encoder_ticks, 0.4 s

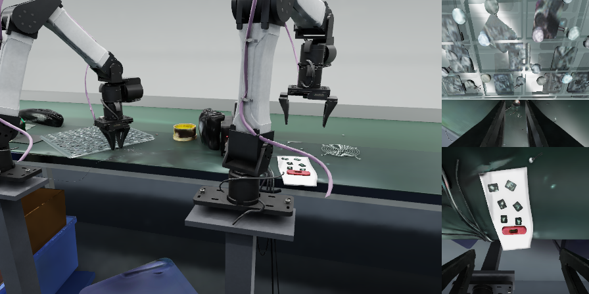R joints -23 95 77 -72 0 -23, 269 -422 136, -1 1 -100, 1 -100 -1, 89. L joints -27 110 66 -46 0 -86, 291 162 13, -1 0 -100, 86 -51 -1, 21. Camera -577 -409 337, 92 23 -32, 25 -97 0
1788,3127,2919,1226,2045,1783,89,1744,3299,2798,1520,2050,1071,21

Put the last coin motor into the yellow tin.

1788,3127,2919,1226,2045,1783,90,1743,3310,2802,1519,2050,1071,2
